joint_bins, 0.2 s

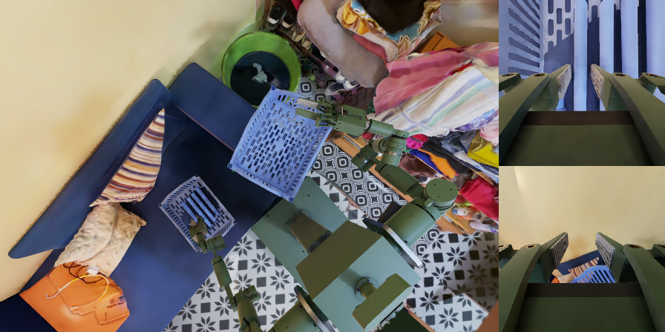R joints 144 -87 74 121 25 -77 -134, 563 -242 809, 84 54 0, 44 -69 -58, 48. L joints -95 -83 109 -66 6 46 -20, 527 479 34, 43 6 -90, -3 -100 -8, 33. Camera 502 40 1640, 3 -3 -100, -66 -75 0

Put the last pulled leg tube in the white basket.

128 128 128 128 128 128 128 150 131 130 128 115 126 138 130 102
